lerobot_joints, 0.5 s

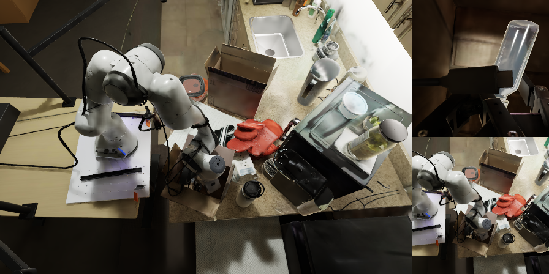R joints -9 31 -19 -133 15 144 -21, 359 -223 31, -30 11 -95, 31 95 1, 37. Camera 390 -531 1128, 4 45 -89, 100 -9 0
{"j1.pos": -8.9, "j2.pos": 30.9, "j3.pos": -18.9, "j4.pos": -132.6, "j5.pos": 14.5, "j6.pos": 144.2, "j7.pos": -21.1, "grip.pos": 43}

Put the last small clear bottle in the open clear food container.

{"j1.pos": -4.7, "j2.pos": 13.3, "j3.pos": -25.6, "j4.pos": -132.2, "j5.pos": 4.2, "j6.pos": 126.8, "j7.pos": -14.7, "grip.pos": 0}
